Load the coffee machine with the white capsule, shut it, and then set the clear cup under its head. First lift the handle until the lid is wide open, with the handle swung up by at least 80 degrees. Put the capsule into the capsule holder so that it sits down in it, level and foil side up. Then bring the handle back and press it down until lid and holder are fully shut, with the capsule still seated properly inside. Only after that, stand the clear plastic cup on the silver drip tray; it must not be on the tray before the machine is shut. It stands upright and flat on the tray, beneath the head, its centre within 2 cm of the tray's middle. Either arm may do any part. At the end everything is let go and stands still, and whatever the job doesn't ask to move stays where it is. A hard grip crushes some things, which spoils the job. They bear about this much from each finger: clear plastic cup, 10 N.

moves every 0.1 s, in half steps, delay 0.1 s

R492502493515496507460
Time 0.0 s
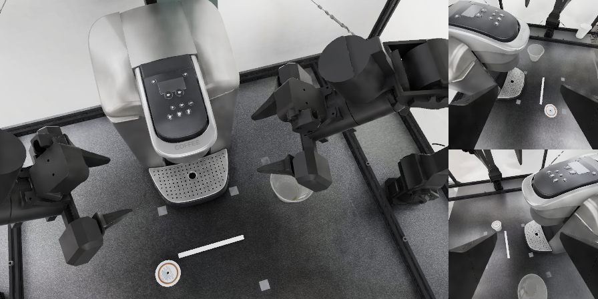C564 R511626311422562496495501600086 L461628295567565536547500412086

R483502487530490511460
R479502485538488514464
R481502488535490515485
R481504488535490515505
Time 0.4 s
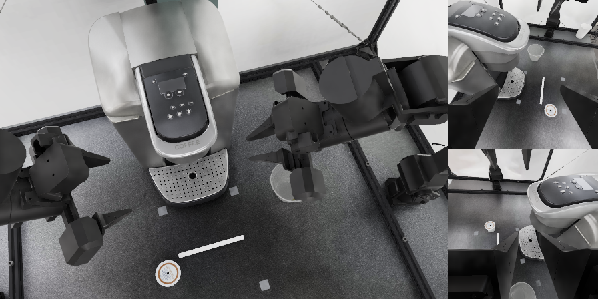C564 R507627308417556502488479597035 L461628295567565536547500412086

R479502485535488515500
R479502485538488514500
R479502487538490514500
R479504487538490514500
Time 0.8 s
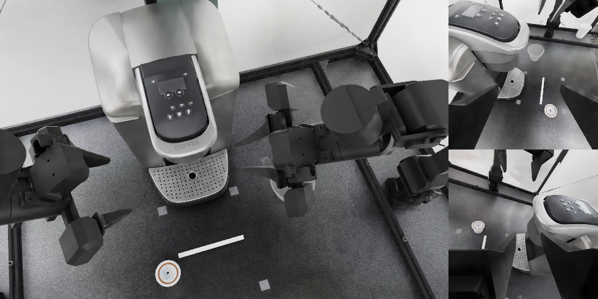C564 R503627305411546508484453587033 L461628295567565536547500412086

R478504489535488515500
R476502491535488515500
R476504491535490515500
R477502493537490515500
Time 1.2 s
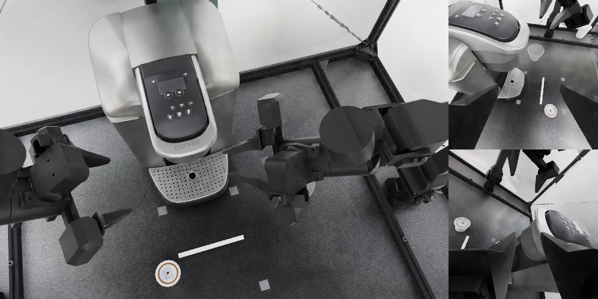C564 R498628303406534510484432572033 L461628295567565536547500412086

R476504495538488514500
R475502499536488513500
R475502499536488513500
R484502499522494509500
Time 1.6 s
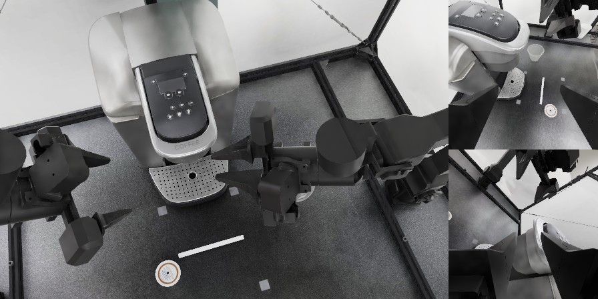C564 R493628302403522509486415551033 L461628295567565536547500412086

R487502502520494508500
R484502505524492509500
R486500506522494509500
R488498505520494508500
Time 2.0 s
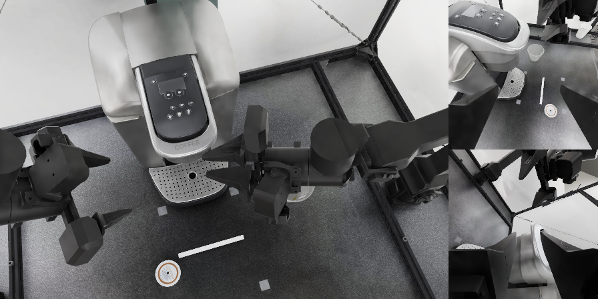C564 R490628303401514507489407536033 L461628295567565536547500412086

R487500509520494508500
R486502510522494509500
R492500506515496507500
R494502505513496504500
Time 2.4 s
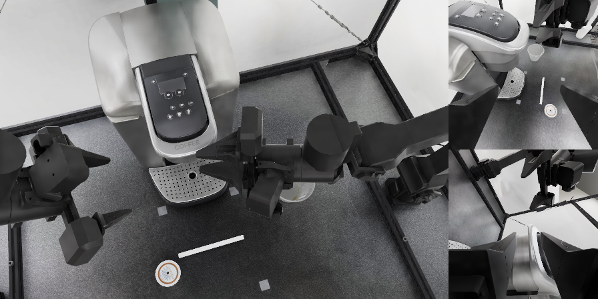C564 R488628305400508505493403524033 L461628295567565536547500412086

R494500506515494505500
R491500508515494507500
R494500506513496506500
R494500506513496506500
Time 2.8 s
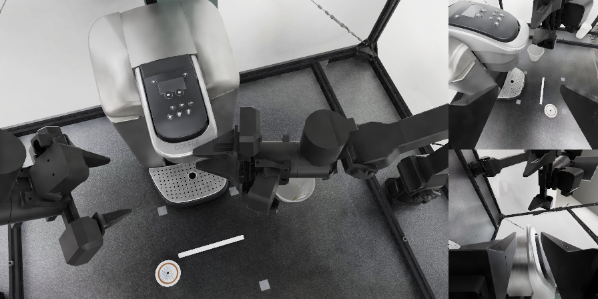C564 R487628306400504502496401515033 L461628295567565536547500412086

R494500506513496504500
R494500505513496504500
R496500507513496504500
R496500507513496506500
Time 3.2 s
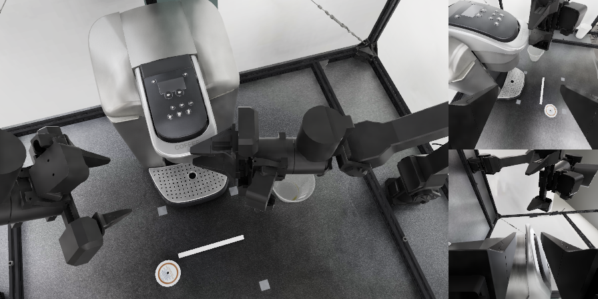C564 R486628307400501500499400506033 L461628295567565536547500412086

R496500507513496506500
R496502505511496503500
R496500505506498502500
R496498507
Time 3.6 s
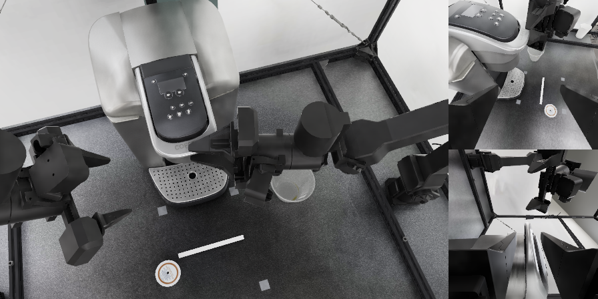C564 R485629308400498497502400498033 L461628295567565536547500412086

R496500507
R497500503
hold
hold
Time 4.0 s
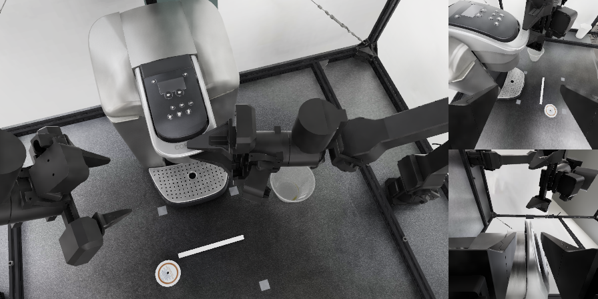C564 R484629309400498497502400499033 L461628295567565536547500412086

hold
hold
R499486502490500497500
R500474500479498494500
R501472502475500492500
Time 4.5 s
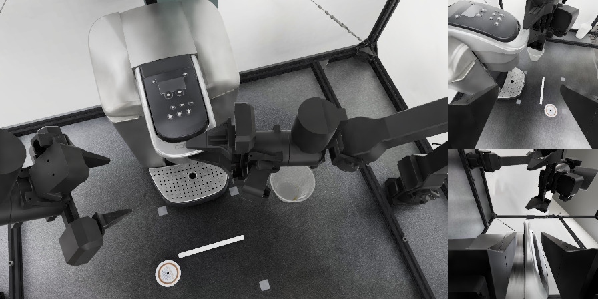C564 R484626309400500497500400505033 L461628295567565536547500412086

R501474502475500492500
R499474504475500492500
R499472504476500495500
R498474506476500495500
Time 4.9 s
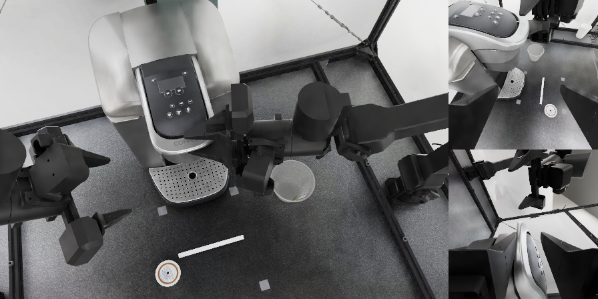C564 R484621310400505497495403522033 L461628295567565536547500412086

R499472510475500492500
R500472508475498492500
R499474510475498492500
R497476511475500492500
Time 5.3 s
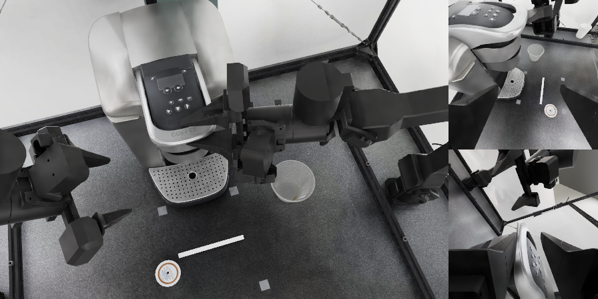C564 R484616312401509495490408538033 L461628295567565536547500412086

R497476511477500493500
R497476511476500495500
R495476515475502494500
R496478513475502492500
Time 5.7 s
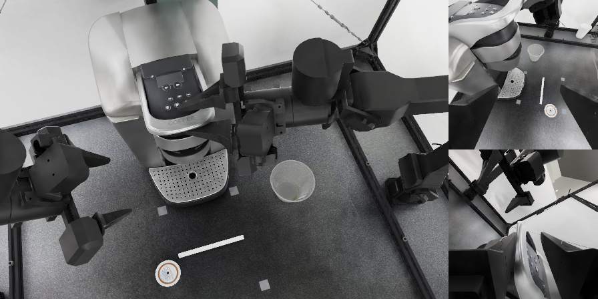C564 R483611315401512494487417554033 L461628295567565536547500412086

R497480518475504492500
R494480519475506492500
R494480519475506494500
R496482520475506494500
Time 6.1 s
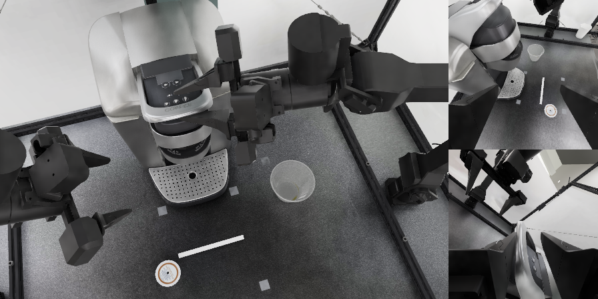C564 R482607318401517496485428568033 L461628295567565536547500412086

R495482522475506494500
R494484521476506495500
R494484521476506495500
R493484523475506494500
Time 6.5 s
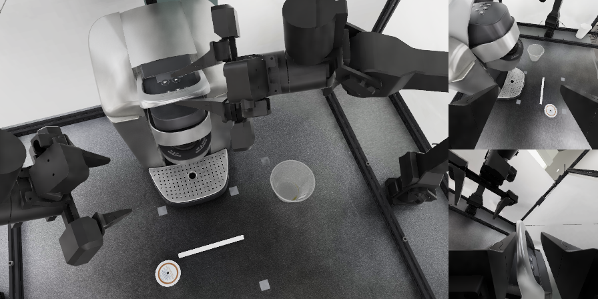C564 R481603323402519497486441580033 L461628295567565536547500412086

R495488524475506494500
R493488523474506496500
R493490523474506496500
R493490523476506497500
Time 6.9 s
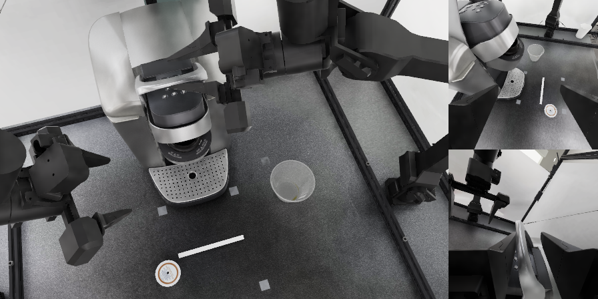C564 R479601328402522497488457590033 L461628295567565536547500412086

R492492525474506496500
R492492527474506496500
R494492525474504496500
R492494525478504497500
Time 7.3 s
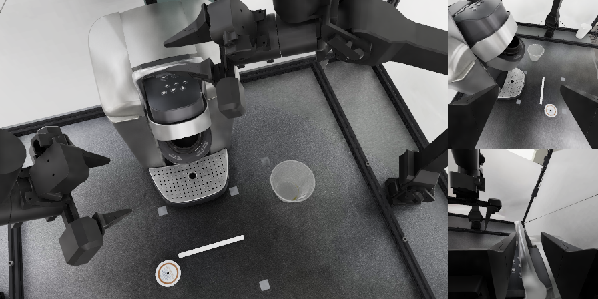C564 R478599333403524497491474596033 L461628295567565536547500412086

R492494525480506498500
R492496525482506499500
R494498527484506499500
R491502529484506499500
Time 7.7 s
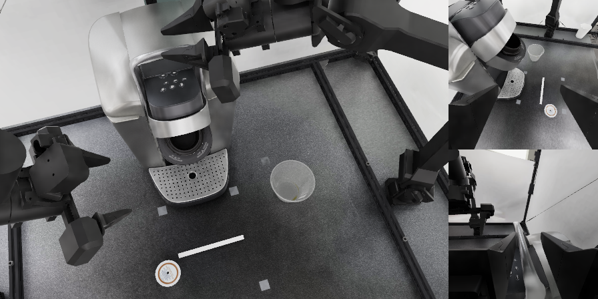C564 R477598338403525498495487599033 L461628295567565536547500412086

R492500527484506499500
R493500523484506499500
R494504521485506500500
R494504521487506500500
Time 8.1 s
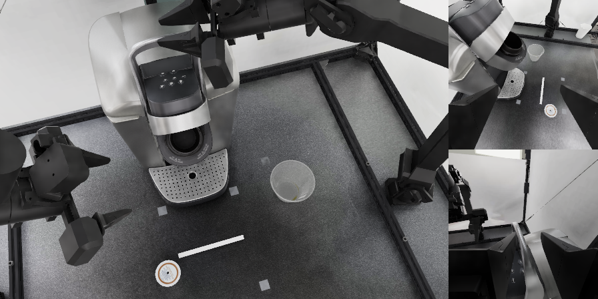C564 R475598343403525500499498600033 L461628295567565536547500412086

R494504519490504499500
R495504515490502499500
R496504513489502501500
R496506513489504501500
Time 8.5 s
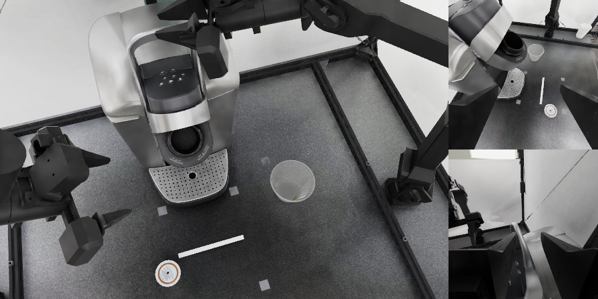C564 R474599347403525500502505600033 L461628295567565536547500412086

R496506513492504500500
R497504511494502500500
R495504509494502500500
R496504505
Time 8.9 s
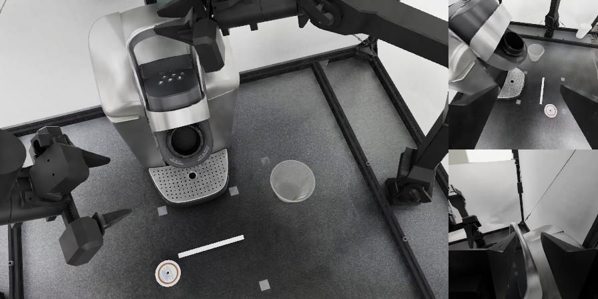C564 R474600349403525501504511599033 L461628295567565536547500412086

R498502508496502499500
R498504508494502498500
R498504508494502500500
R498504508494502500500
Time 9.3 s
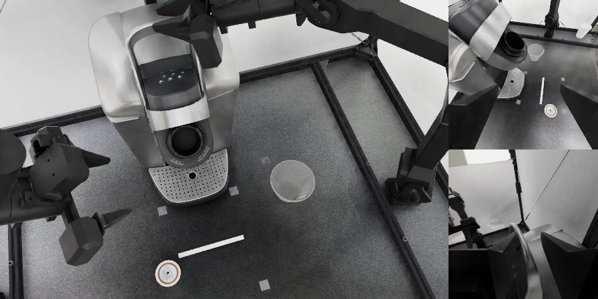C564 R473600350403525502505514599033 L461628295567565536547500412086

R497504510
R497504510496502501500
R498506508494502500500
R498506508494502500500
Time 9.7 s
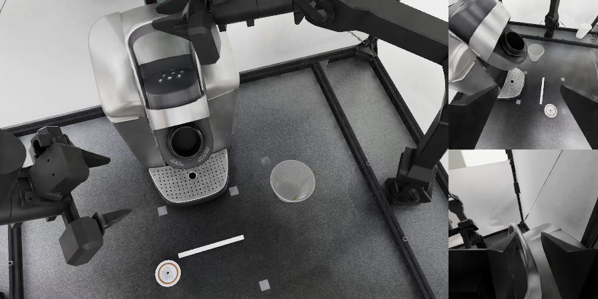C564 R473601352403525502507518598033 L461628295567565536547500412086

R498504508494502500500
R498504506
hold
hold
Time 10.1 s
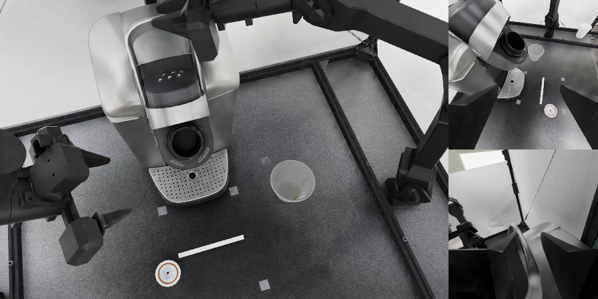C564 R472602353403525503508521598033 L461628295567565536547500412086

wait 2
L504504499
L513514500500502500500
L523530499501504498500
L535546496501506496500
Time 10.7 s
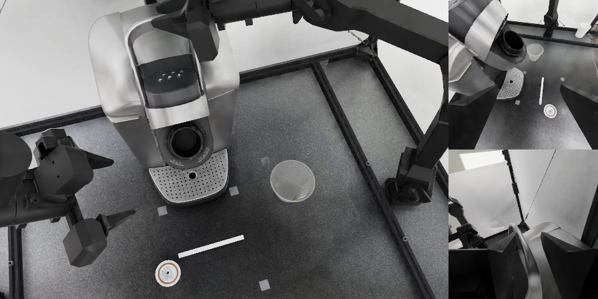C564 R472602353403525502508521598033 L463631295568565535546500411086

L543560490501508496500
L544570486503510497500
L544580480504512495500
L542588473504512495500
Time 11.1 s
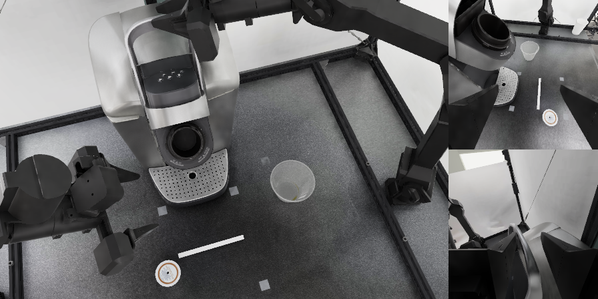C564 R472602353403525502508521598033 L472645292572562531540499408086

L535596467502512494500
L524596461502512494500
L515594457502514494500
L505590456502512494500
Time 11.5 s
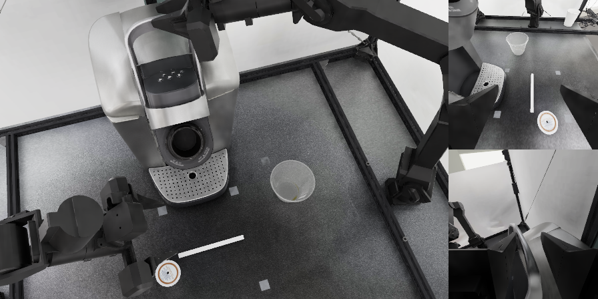C564 R472602353403525502508521598033 L477664285577559525532500405086

L495586455502512494500
L486578456502512494500
L482566457502510494500
L479554464502508494500
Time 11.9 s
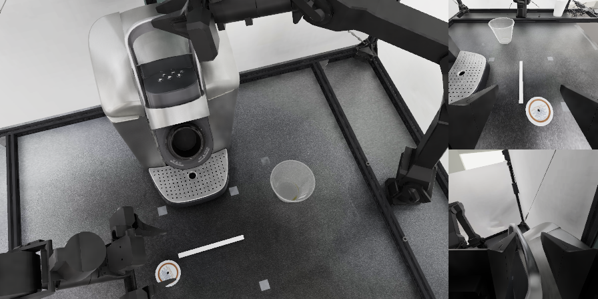C564 R472602353403525502508521598033 L474680275581556520524499403086

L480542471501506496500
L483530480501506498500
L490516486
L495506494
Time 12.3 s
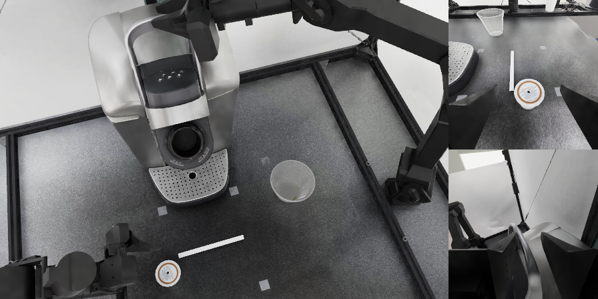C564 R472602353403525502508521598033 L470687271582554517521500402086

hold
hold
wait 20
L506508500
L511514503
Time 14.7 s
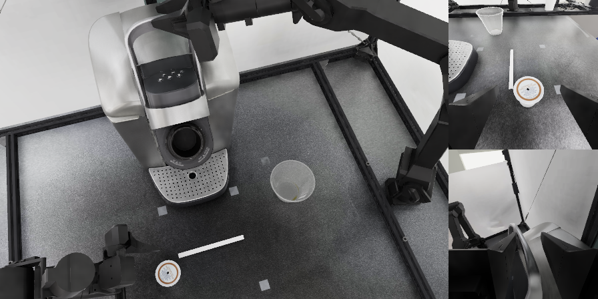C564 R472602353403525502508521598033 L471687271582554517520500402086

L512516502
L510516503
L510514503
L508512500
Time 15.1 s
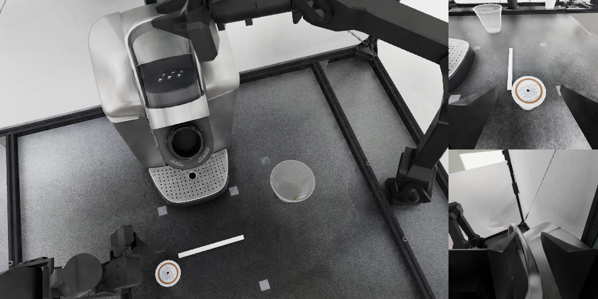C564 R472602353403525502508521598033 L473690271582554517520500402086

L508510500
L506510502
L506510502
L504508501
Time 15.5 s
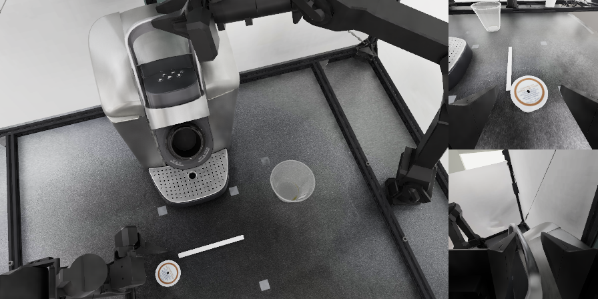C564 R472602353403525502508521598033 L474692271582554517520500402086

L502504501501500498495
L502500501501500498495
L500502500500500500492
L499502502499500502492
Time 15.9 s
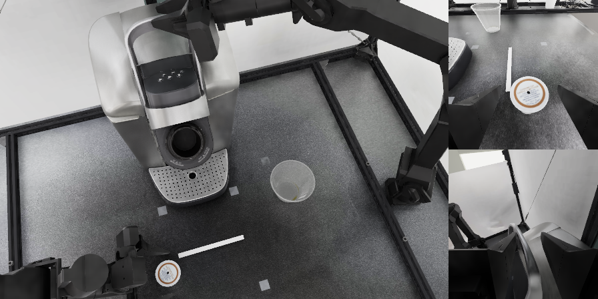C564 R472602353403525502508521598033 L474693271583553517520500402078

L500502500500500500495
L500500500500500500492
L500500500500500500492
L500500500500500500492
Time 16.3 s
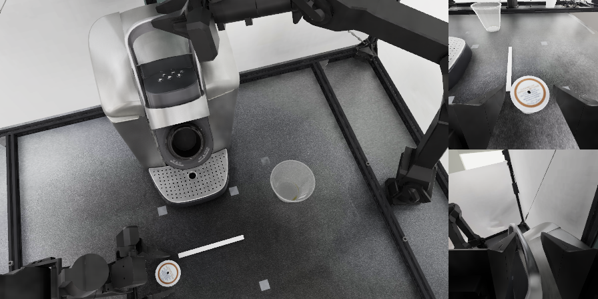C564 R472602353403525502508521598033 L474693271583554517520499402059

L500500500500500500492
L500500500500500500495
L500500500500500500492
L500500500500500500492
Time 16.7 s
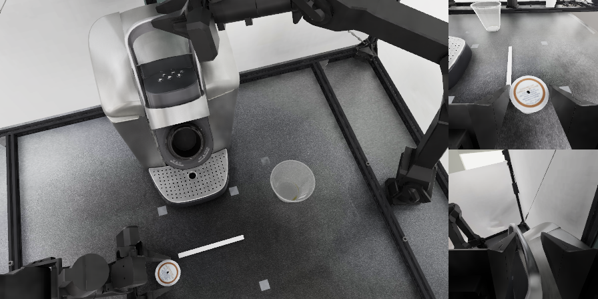C564 R472602353403525502508521598033 L474693272583553517520499402050

L500500500500500500493
L500500500500500500495
L500500500500500500495
L500488500500500500506
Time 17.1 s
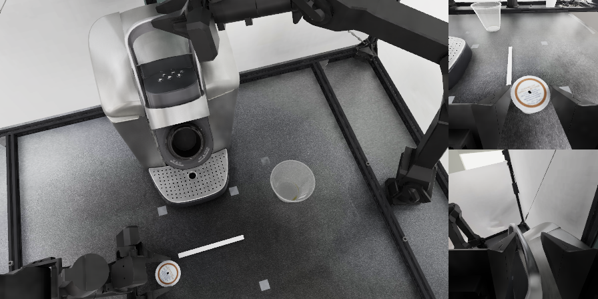C564 R472602353403525502508521598033 L474693272583554517520499402049

L500476500
L500470500
L500482500
L500492500
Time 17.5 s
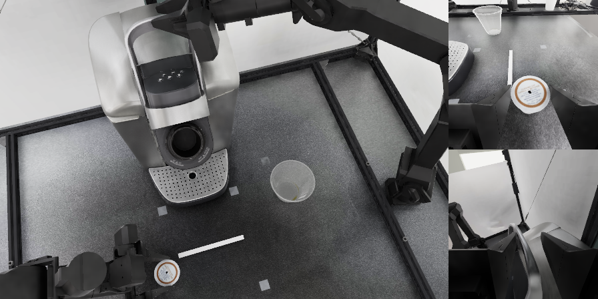C564 R472602353403525502508521598033 L474689271583554517520499402049

hold
hold
hold
L505494504502500501500
L517482512506498500500
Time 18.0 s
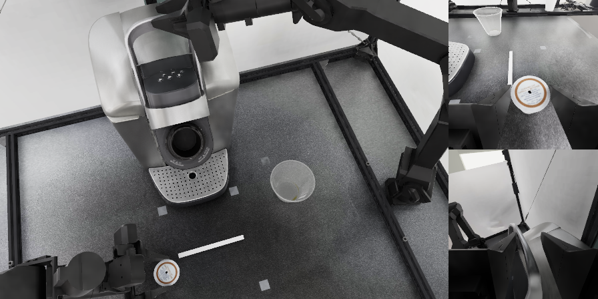C564 R472602353403525502508521598033 L474688272583554517520500402049

L532462524513496500500
L541442536519492500500
L549422546523490501500
L551404553527490502500
